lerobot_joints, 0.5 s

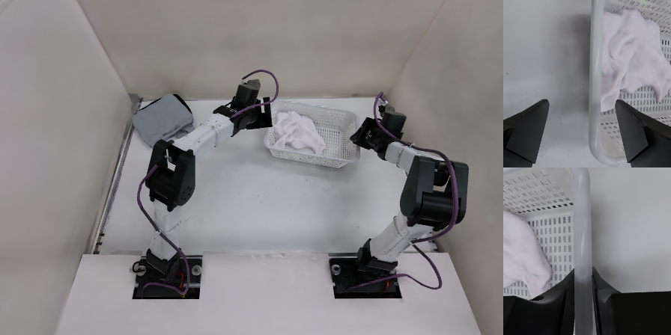R joints -12 101 60 4 -13 15, 462 -351 85, 80 6 -60, -18 -92 -34, 14. L joints -30 121 101 -19 -2 -27, 497 11 137, 69 -35 -63, -17 -93 34, 75. Camera -113 43 857, 50 0 -87, 0 -100 0
{"right_j1.pos": -12.0, "right_j2.pos": 101.3, "right_j3.pos": 59.5, "right_j4.pos": 4.5, "right_j5.pos": -13.0, "right_j6.pos": 15.2, "right_grip.pos": 15, "left_j1.pos": -29.9, "left_j2.pos": 121.0, "left_j3.pos": 101.3, "left_j4.pos": -19.3, "left_j5.pos": -2.2, "left_j6.pos": -26.9, "left_grip.pos": 80}

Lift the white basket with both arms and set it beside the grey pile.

{"right_j1.pos": -12.1, "right_j2.pos": 100.7, "right_j3.pos": 59.6, "right_j4.pos": 2.8, "right_j5.pos": -12.7, "right_j6.pos": 15.6, "right_grip.pos": 0, "left_j1.pos": -31.7, "left_j2.pos": 133.9, "left_j3.pos": 107.9, "left_j4.pos": -12.6, "left_j5.pos": -3.1, "left_j6.pos": -27.4, "left_grip.pos": 79}
